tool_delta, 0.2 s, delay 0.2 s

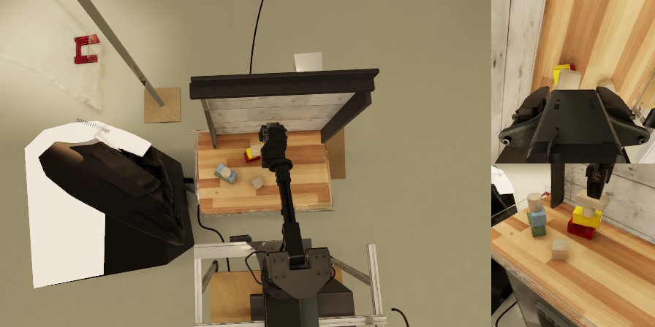R 57 772 162, -3 100 1, 32 2 -95, 52. Camera 910, 0 99 16, 100 0 0

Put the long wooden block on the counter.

R492489506500504517500
